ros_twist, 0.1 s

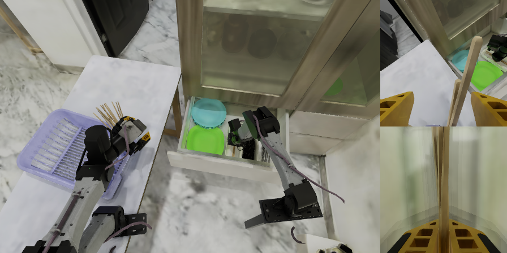R 435 -242 -349, 32 -7 -95, -29 -96 -2, 6. L 301 205 165, 75 -54 -39, -66 -65 -38, 63. Camera -87 43 860, 47 -2 -88, -9 -100 -2

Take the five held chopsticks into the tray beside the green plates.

right_twist: {linear: {x: -0.006, y: -0.005, z: -0.003}, angular: {x: -0.04, y: 0.00, z: 0.03}}
right_gripper: {position: 0.000}
left_twist: {linear: {x: 0.000, y: 0.000, z: 0.000}, angular: {x: 0.00, y: 0.00, z: 0.00}}
left_gripper: {position: 0.062}
